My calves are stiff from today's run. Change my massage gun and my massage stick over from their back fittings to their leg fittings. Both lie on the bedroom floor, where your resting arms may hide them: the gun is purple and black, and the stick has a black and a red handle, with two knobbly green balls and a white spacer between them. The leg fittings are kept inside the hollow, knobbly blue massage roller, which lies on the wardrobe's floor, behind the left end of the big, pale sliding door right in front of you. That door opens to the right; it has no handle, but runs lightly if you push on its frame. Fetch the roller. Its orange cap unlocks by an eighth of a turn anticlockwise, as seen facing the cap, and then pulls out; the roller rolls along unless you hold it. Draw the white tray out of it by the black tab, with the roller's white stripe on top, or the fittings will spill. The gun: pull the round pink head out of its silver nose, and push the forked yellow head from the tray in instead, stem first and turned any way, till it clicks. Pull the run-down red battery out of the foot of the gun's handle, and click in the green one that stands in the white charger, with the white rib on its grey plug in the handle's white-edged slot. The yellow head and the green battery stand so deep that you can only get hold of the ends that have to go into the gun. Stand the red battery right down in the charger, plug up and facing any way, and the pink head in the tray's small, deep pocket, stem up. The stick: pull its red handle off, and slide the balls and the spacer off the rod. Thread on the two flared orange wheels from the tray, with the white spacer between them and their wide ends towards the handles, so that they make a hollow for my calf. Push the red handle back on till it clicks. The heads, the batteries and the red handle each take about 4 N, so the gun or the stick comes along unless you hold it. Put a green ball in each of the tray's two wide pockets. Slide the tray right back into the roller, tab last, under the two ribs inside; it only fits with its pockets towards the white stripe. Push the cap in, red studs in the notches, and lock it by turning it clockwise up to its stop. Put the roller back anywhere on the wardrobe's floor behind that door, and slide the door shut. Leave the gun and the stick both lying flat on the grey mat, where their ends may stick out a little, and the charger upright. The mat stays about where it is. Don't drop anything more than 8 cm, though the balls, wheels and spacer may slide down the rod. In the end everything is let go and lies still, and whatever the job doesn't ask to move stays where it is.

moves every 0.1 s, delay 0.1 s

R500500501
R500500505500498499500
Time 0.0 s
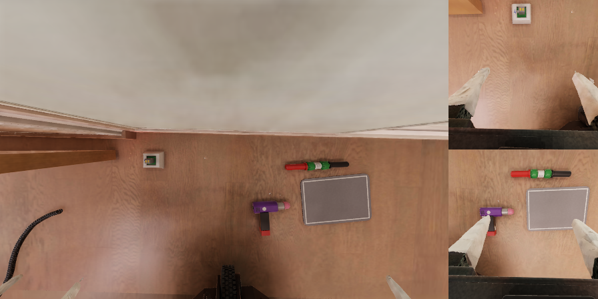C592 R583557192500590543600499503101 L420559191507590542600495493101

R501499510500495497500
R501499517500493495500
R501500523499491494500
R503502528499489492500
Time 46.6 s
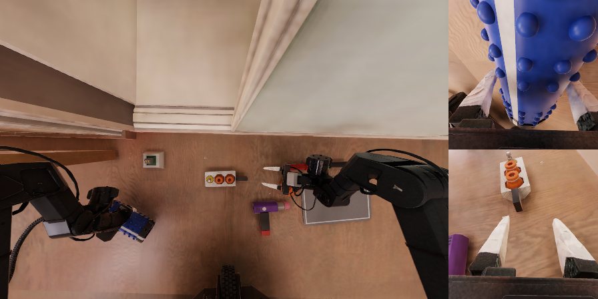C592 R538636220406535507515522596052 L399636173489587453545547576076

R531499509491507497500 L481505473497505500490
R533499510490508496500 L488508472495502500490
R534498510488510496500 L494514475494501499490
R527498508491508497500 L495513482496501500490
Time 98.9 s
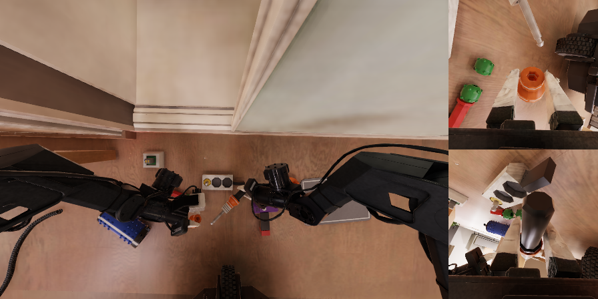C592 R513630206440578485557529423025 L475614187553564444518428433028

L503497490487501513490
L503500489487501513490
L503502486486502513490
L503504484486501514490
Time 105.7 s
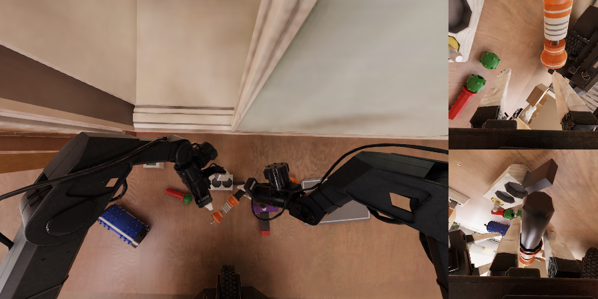C592 R513630207440578485557530423025 L482620199526559424537421452048

L468507506514504487500
L468509505514504487500
R499498494495503503490 L468510502514504487500
R498497489491506505490 L467511500515504487500
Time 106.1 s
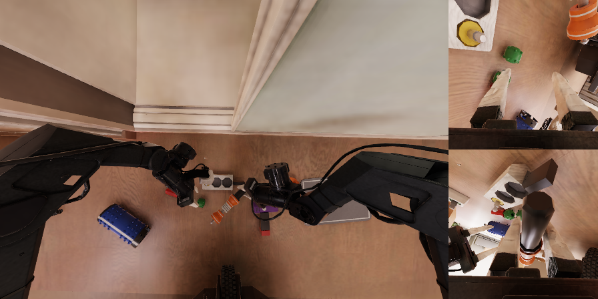C592 R512630207438577485556530423025 L471625201534567434517426435048

R501497486488508506490 L466511498514503488500
R502498484487508506490 L466512497514503488500
R502498484488507505490 L465512496515503488500
R501498485488507505490 L465512494515503488500
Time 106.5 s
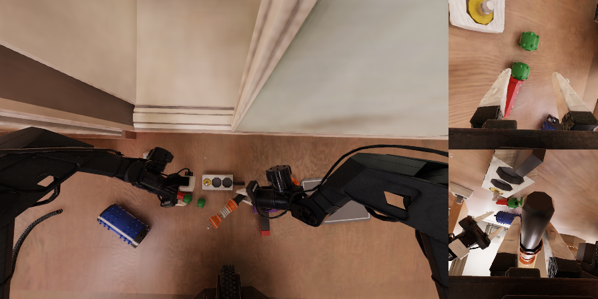C592 R511627202430568480545522414025 L459630201544572446499440420048

R500497485487507506490 L466511493515503489500
R501498485487507506490 L466510493515503490500
R501499484488507506490 L469508493514503490500
R501499484488508506490 L470508491514503490500
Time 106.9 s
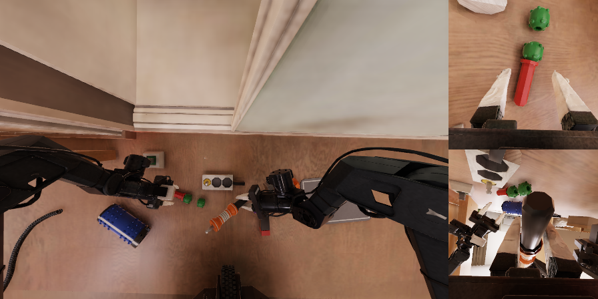C592 R510625197422558477535510407025 L447634201555574461485462409048

R502498483487508506490 L474508492515503490500
R502498484488506505490 L476507492513502491500
R502500489492504503490 L485504492507501494500
R501499489492505503490 L490506493507502495500
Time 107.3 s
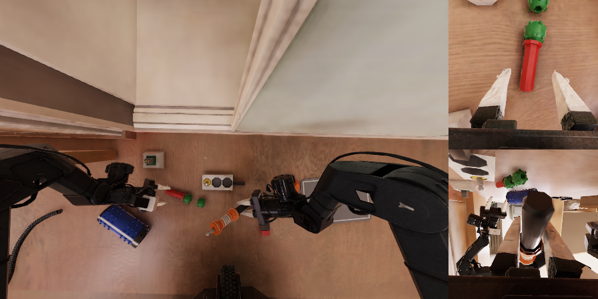C592 R510624192415547476525497403025 L438636200563572473477484404048

R500498488491506504490 L494507495509503494500
R501499489492504503490 L494506495507501495500
R502500491494502502490 L497506494503500498500
R501500494496502502490 L501505494501501499500
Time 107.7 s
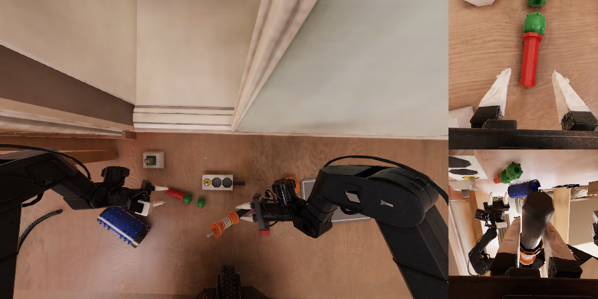C592 R510623188411540477520488403025 L436639199568570478474496404048

R501500495496503502490 L503505495501501499500
R501500495496503502490 L504505497502501498500
R502500493496502501490 L504505497
R501500494496502501490 L504505498502500498500
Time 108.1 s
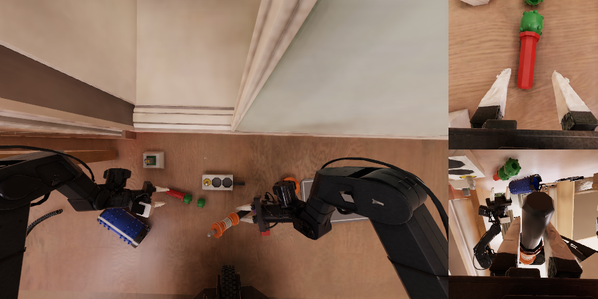C592 R510623187409536479517484403025 L437640198569570479473497404048

R501500496497502501490 L503504499
R501501497 L502502499
R502501498
hold
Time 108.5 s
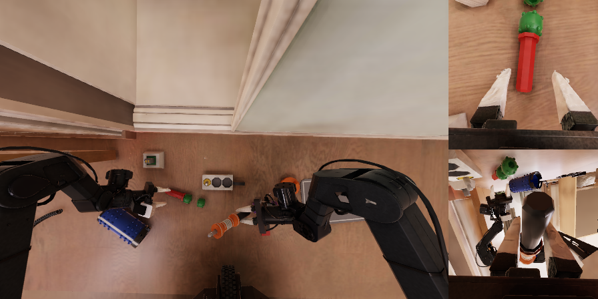C592 R510623186408534479515482403025 L438642197569569480473499404048

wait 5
L505505501500502500500
L509509502500504499500
L513513501500504499500
L513515500
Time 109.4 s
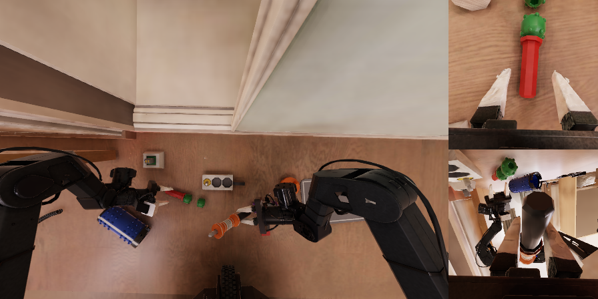C592 R510623186408535479515481403025 L440643198570568479470500405048

L516516496
L517518494
L511512495500501500460
L504506497500501500460
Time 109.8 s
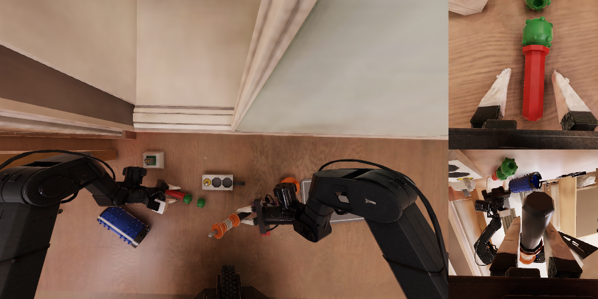C592 R510623186408535479515481403025 L446649197570568477469501405042

L499502499500500500464
L498501501501500501477
L498501501500500501477
L499501501500500500476
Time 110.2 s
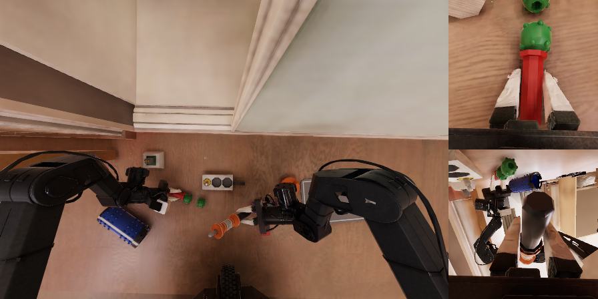C592 R510623186408535479515481403025 L447649196570568477468501405024

hold
L499501501
L501485500498499503490
L503469499496497505490
